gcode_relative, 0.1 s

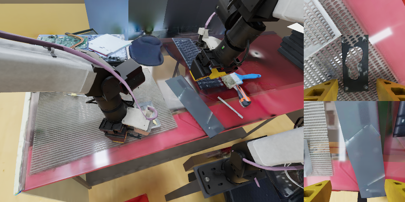R 263 -320 151, 16 10 -98, 10 -99 -8, 60. L 195 -57 15, -12 -23 -97, -89 46 0, 43. Camera -21 -29 463, 55 -25 -79, -26 -96 13

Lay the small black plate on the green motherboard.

T1 G91 G1 X0.0 Y0.0 Z0.0 A0.0 B0.0 C0.0 S60.1
T2 G91 G1 X0.4 Y-0.1 Z1.1 A0.1 B0.2 C0.4 S38.6
